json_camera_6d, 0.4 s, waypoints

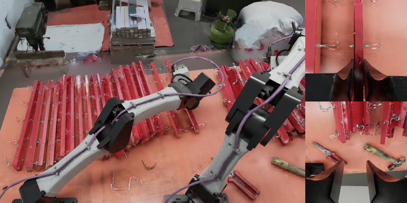R 382 15 713, 0 48 88, 100 -2 2, 41. L 127 -23 953, -7 -29 95, 95 -32 -3, 15. Camera 764, 0 -63 -78
{"right": {"position": [0.382, 0.015, 0.713], "rotation": [-0.026, -0.879, 0.477, 1.000, -0.021, 0.015], "gripper": 0.041}, "left": {"position": [0.127, -0.023, 0.953], "rotation": [-0.316, -0.900, -0.299, 0.946, -0.324, -0.025], "gripper": 0.015}}

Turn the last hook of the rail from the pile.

{"right": {"position": [0.382, 0.015, 0.713], "rotation": [-0.026, -0.879, 0.477, 1.000, -0.021, 0.015], "gripper": 0.040}, "left": {"position": [0.125, -0.017, 0.958], "rotation": [-0.311, -0.902, -0.300, 0.946, -0.323, -0.010], "gripper": 0.000}}
